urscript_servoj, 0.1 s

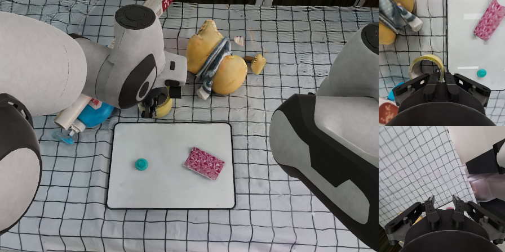R joints 7 -17 -8 -152 -3 135 72, 402 -255 202, -1 0 -100, -90 43 1, 52. L joints -10 30 -7 -118 6 147 23, 567 75 47, 0 0 -100, -100 -1 0, 10. Camera 118 -39 869, 44 2 -90, 5 -100 0
servoj([0.1190, -0.2965, -0.1362, -2.6561, -0.0546, 2.3560, 1.2568]) # right
rq_move(100) # right
servoj([-0.1749, 0.5228, -0.1196, -2.0516, 0.1103, 2.5710, 0.4062]) # left
rq_move(225) # left

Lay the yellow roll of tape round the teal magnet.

rq_move(99) # right
servoj([-0.1881, 0.3686, -0.1422, -2.2017, 0.0916, 2.5673, 0.3797]) # left
rq_move(255) # left
